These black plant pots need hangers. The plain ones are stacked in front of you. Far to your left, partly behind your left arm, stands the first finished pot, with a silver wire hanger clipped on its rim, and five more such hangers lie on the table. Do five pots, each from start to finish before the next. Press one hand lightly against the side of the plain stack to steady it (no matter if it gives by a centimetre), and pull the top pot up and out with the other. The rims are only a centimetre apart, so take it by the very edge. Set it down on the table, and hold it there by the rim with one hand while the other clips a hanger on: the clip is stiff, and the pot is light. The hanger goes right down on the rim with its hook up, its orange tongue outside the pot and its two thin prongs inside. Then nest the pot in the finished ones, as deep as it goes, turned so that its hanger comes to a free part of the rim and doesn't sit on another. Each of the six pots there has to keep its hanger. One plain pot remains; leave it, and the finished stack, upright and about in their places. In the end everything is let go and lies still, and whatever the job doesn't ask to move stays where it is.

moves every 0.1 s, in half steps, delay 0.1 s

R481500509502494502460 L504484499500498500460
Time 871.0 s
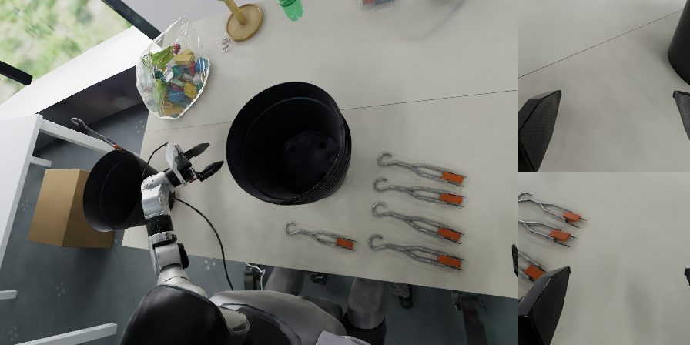C560 R548658258490549587599502511082e514635192 L388657318572542556567481428082e374637248

R464500519504488501460 L510468501500496500460
R439498530506480503466 L524450501502492498460
R424496536508474503485 L535440503505488495467
R434494531508478503494 L533450502503488496479
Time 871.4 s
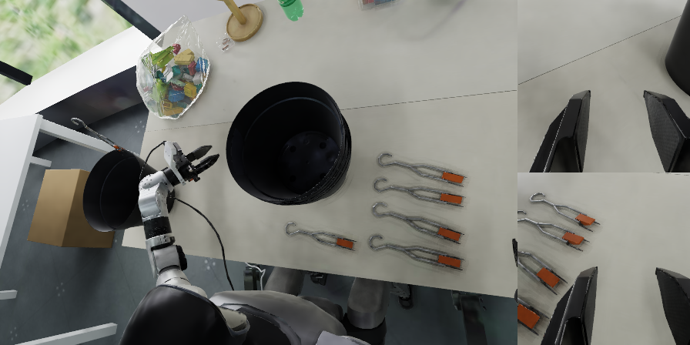C560 R541659261483547586598502518038e513636192 L390653318570542558569481430032e373637246

R432492531508476503500 L541448503505486495492
R426490534509476505500 L547446502504484497500
R433490529509478505500 L544452500504486497500
R431490527507478505500 L544450500502486498500
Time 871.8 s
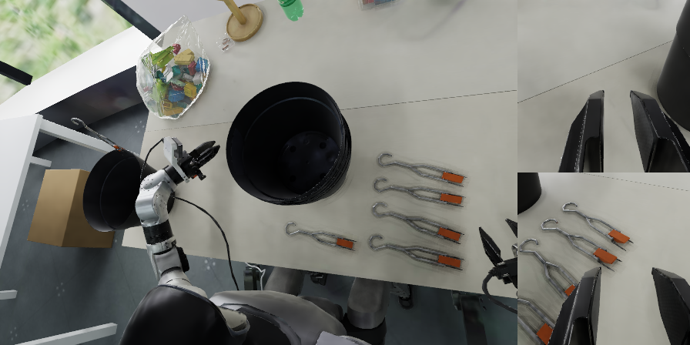C560 R530657266470543585595503532035e513638192 L398644319565540565575482436018e374638246

R425488530506476503500 L551446501504484497500
R431488527506476503500 L546452500502486498500
R429488526507476505500 L542454498500488500500
R425486526507474505500 L538452499498490500500
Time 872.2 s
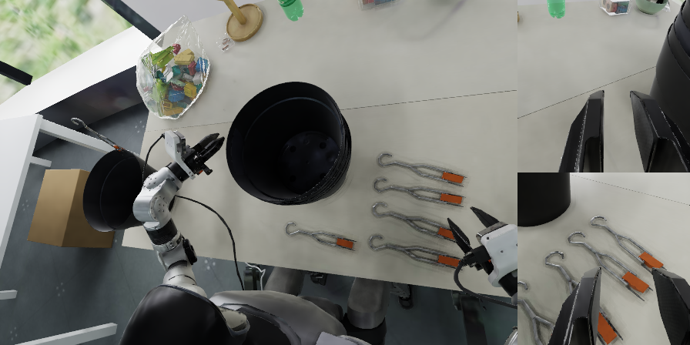C560 R519656270459540582590502544035e513639194 L406635319560537571579482442018e378639250

R433486525506476503500 L534460498498494500500
R430486523504476503500 L526470497494496501500
R425484524504474503500 L522474499494496503500
R430486521504478503500 L520478499e507476523
